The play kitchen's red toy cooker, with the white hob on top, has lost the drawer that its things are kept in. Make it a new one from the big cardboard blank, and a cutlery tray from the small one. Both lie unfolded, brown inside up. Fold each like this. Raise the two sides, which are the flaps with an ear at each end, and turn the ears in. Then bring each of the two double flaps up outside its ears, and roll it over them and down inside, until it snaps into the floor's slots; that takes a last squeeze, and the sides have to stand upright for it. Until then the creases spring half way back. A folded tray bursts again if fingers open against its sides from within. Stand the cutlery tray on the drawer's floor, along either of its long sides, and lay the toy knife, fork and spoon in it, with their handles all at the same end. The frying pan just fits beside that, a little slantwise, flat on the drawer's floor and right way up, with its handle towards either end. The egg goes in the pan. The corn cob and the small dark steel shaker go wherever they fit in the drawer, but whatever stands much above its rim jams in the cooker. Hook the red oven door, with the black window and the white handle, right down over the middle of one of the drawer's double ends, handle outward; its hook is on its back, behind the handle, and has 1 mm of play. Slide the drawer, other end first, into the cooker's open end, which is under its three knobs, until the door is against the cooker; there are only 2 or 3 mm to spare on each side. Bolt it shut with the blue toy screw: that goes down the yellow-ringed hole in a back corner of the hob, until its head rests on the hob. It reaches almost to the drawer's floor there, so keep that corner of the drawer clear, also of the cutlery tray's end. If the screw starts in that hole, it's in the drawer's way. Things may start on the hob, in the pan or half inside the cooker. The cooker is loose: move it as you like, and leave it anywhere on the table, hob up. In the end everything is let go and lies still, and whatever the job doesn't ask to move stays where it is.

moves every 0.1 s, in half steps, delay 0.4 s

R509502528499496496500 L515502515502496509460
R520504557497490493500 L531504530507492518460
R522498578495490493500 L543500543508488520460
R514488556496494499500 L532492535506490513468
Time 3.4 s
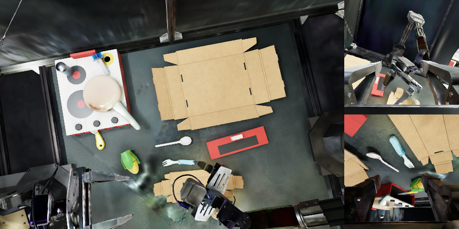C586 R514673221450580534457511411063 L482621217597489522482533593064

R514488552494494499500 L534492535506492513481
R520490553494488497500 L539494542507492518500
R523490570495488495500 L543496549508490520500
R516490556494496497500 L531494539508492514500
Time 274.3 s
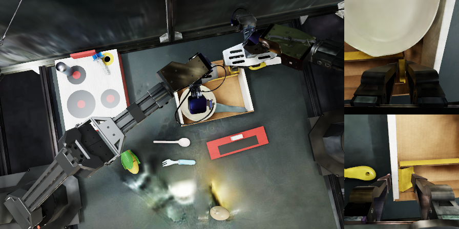C586 R554687302495600499402494481030 L512691293491599505598508519007

R500516498
R500514500
R505518497
R505524497 L504498499
R507530497 L504498499
R509530498498498500490 L504498499
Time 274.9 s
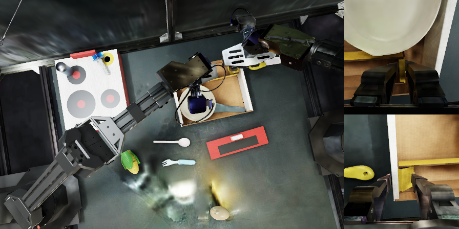C586 R553687302494600499402494481030 L512691293491599505598508519007

R511530496 L504498499
R511524496498500500489 L504498499
R511520496498500500493 L504498499
R509518494498500500478 L504496499
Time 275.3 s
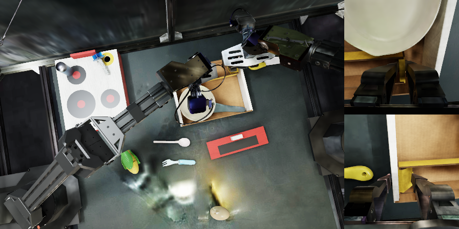C586 R553689303493600500402493481029 L511691294491599505598508520007

R507516495498500500480 L504496499
R505514493498500500484 L507498497
R505514493498500500484 L507498497
R505514495498500500484 L507498497
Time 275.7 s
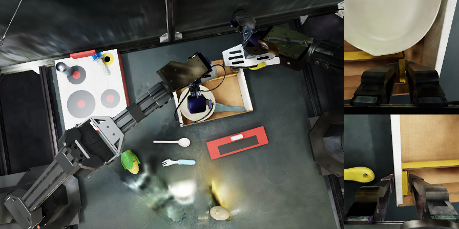C586 R554691303493600499402493481019 L511691294491599505598508520007

R505514495 L507498497
R505514493 L507498497
R505514493 L507498497
R505514493 L507498497
R505514493 L507498497
R505514493 L507498497
R505514493 L507498497
R505514493 L507498497
R505514493 L507498497
R503506496 L507498497
R500498500500500500490 L507498497
R500498500500500500514 L507498497
R500498500500500500512 L507498497
R500498500500500500510 L507498497
R509502506 L505498497
R509502506 L505498497
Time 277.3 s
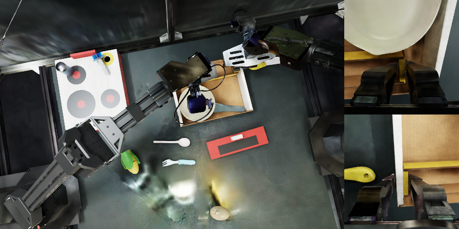C586 R554691303493600499402493481018 L511691294491599506598508520007

R509502506 L507496497
R509502506 L507496497
R509502506 L505498497
R509488506 L505498497
R507476503 L507496497
R505450505 L505498497
R503428507 L505498497
R511422508 L505498497
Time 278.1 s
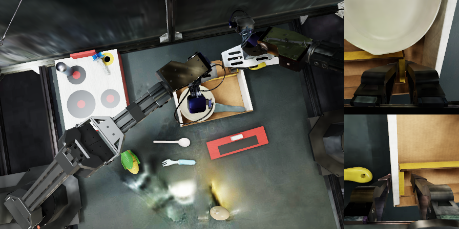C586 R553690303493600499402493480029 L511691294491599506598508520007

R519424510 L505496497
R528448514 L505498497
R533468517 L505498497
R534484515 L505498497
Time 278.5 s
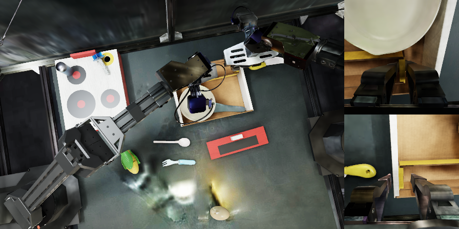C586 R554683302494600498402493480029 L512691294491599506598507520007

R533492508 L505498497
R529494506 L505498497
R527496505 L503498496
R527494505 L503498496
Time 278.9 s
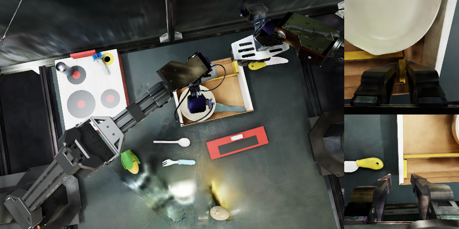C586 R557675303492600499402492480029 L512691294491599506598507520007

R527496505 L503498496
R526498505 L503498496
R518498503 L503498496
R514498503 L503498496
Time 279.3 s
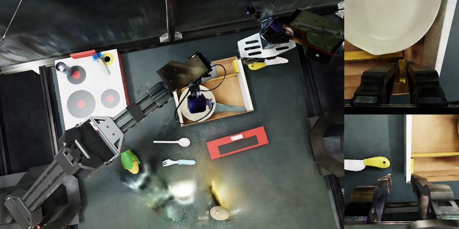C586 R560674304492600499402492480029 L512691294491599506598507519007

R512498502 L503498496
R510500500 L503498496
R510500500 L503498496
R510500502 L503498496
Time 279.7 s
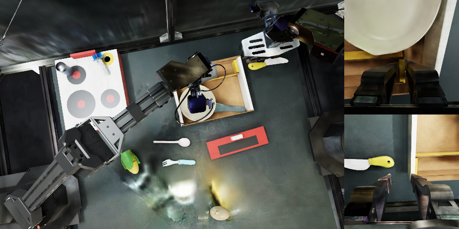C586 R562674305492600499402493480029 L512691294492599506598507519007

R508500502 L503498496
R506500501
hold
hold
hold
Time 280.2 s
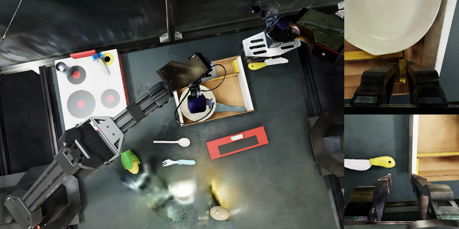C586 R563674305493600499402493480029 L512691294492599506598507519007

hold
R515480497500510498506 L500500500
R528458493498520498506
R545474488499534496500 L500500500500500500514
R558504485497542493500 L498500502500500500510
R541514490497568495500 L498482502500500500507
R517510497496590497500 L493464507
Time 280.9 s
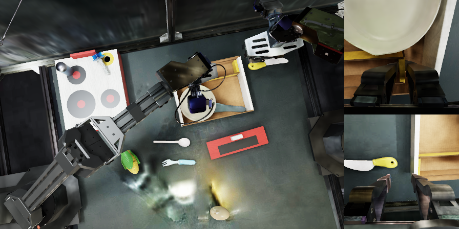C586 R565672304493600499402493483032 L512691294492600506598507519007

R504506499496594499500 L494436509504496489500
R500504500496588499500 L497410514509496473500
R500502500498570500500 L495410517510494471500
R500502500498570500500 L474420519508488477529
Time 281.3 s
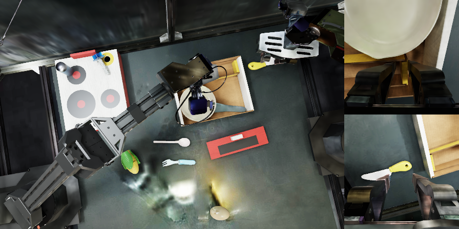C586 R573670302496600499402496518034 L512691292492600505598507519016

R500504500496578499500 L453424522505482485529
R500504500496566499500 L453434522504482489517
R519514496496548497500 L437454522505476487500
R537524489499538496500 L421472521507472483500
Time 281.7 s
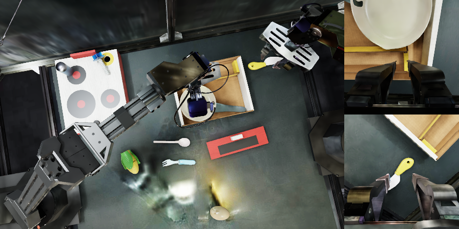C586 R573670302496600500425497566034 L514679291504600508598495519022

R538524491499530496500 L422478522507472483500
R543526490499528494500 L416480523505470483500
R547528489499530494500 L413484518503470482500
R543526488499528494500 L421486519503472482500
